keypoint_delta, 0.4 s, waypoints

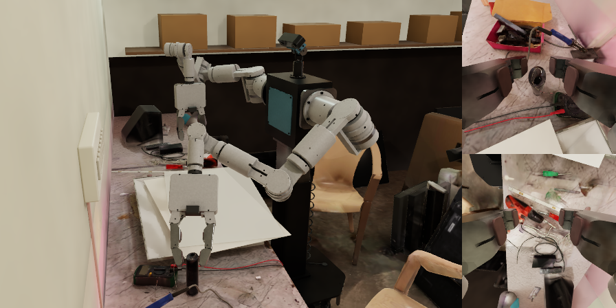R -208 690 2152, 0 100 -2, -93 -1 -36, 101. L -120 749 1097, 0 71 -71, -100 0 -1, 60. Base. Camera 876, 0 34 94, 100 0 0

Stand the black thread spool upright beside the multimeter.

R500500499501500501501500500 L503497511507502501497502503 B500500499
